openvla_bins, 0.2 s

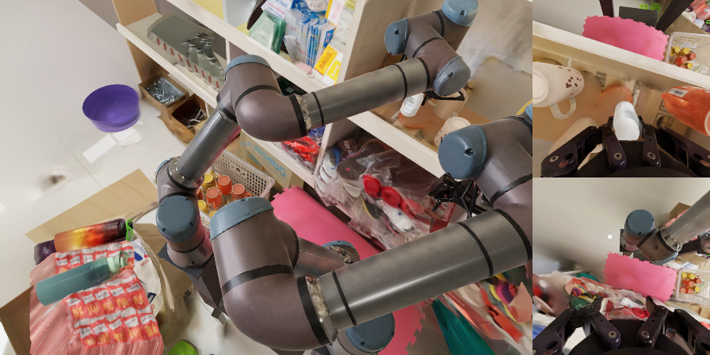R 420 86 725, -1 57 82, -88 -40 27, 88. L 459 -246 1006, 8 43 90, -87 -41 27, 51. Camera 1723, 0 -57 -82

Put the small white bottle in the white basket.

128 128 128 128 128 128 255 129 124 115 135 139 121 28
